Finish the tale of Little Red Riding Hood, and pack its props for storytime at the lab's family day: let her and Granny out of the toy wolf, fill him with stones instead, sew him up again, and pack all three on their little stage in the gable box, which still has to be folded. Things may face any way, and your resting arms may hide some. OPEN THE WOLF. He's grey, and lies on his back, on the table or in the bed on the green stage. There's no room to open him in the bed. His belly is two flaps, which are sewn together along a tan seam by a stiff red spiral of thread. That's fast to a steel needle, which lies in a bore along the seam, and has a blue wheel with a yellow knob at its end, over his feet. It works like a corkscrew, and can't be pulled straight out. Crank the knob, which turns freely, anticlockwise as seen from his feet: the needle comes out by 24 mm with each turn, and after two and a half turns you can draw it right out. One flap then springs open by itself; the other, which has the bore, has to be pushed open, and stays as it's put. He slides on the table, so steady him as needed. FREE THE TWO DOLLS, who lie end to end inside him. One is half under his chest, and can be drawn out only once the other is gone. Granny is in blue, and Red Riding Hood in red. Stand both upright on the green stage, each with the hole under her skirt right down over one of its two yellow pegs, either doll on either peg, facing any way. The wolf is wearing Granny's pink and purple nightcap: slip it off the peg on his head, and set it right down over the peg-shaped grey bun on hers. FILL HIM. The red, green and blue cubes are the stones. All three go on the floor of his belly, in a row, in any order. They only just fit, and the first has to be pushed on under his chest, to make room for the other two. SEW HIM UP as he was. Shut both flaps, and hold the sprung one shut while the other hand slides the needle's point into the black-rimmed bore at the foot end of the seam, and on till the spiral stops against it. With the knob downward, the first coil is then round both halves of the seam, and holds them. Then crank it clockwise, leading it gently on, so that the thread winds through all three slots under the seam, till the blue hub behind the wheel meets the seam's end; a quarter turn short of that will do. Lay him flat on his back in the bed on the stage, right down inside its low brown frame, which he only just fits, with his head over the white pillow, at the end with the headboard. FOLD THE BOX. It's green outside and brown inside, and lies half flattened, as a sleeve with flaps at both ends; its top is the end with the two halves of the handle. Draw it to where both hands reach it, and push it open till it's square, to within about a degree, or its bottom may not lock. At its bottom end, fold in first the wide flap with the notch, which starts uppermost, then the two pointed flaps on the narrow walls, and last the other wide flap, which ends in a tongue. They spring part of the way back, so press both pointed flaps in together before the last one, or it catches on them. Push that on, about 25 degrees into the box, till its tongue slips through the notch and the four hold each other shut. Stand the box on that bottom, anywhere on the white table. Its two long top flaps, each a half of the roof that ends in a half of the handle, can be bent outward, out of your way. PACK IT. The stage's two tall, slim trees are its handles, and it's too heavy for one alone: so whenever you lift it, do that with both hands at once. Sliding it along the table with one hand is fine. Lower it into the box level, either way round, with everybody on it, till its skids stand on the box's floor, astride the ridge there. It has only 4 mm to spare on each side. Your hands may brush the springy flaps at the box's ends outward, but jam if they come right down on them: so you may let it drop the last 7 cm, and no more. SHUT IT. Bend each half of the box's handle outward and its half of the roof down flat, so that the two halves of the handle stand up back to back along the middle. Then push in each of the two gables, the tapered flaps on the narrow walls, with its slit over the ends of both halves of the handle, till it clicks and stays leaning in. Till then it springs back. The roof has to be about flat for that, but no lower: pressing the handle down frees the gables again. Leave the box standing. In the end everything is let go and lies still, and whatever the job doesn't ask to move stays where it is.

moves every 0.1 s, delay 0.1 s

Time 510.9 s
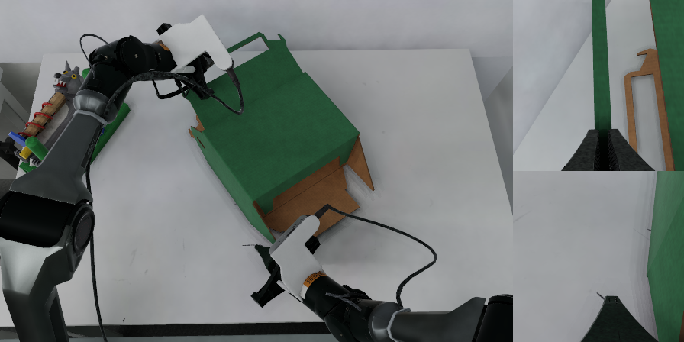C565 R502704309439554558569499572000 L480675389545570555553528420009

R517493529505505503500 L499499498
R519492531505505503500 L499499498
R514491534506505504500 L499499499
R509490538507505505500 L499499499
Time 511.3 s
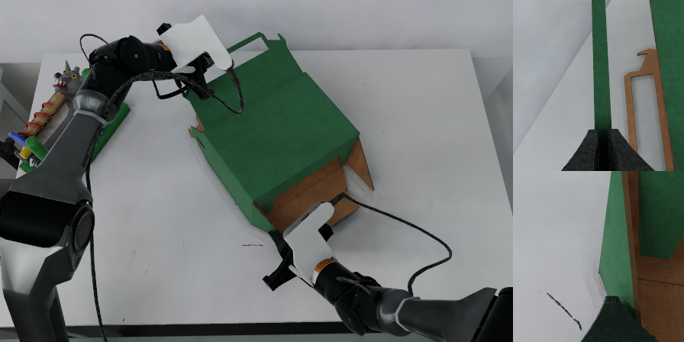C565 R509705316444555562574499567000 L480675389545570555553528420009

R500488541507504505500 L499499498
R491485545508503506500 L499499498
R483483542510502507500 L499499499
R480482539511501508500 L499499499
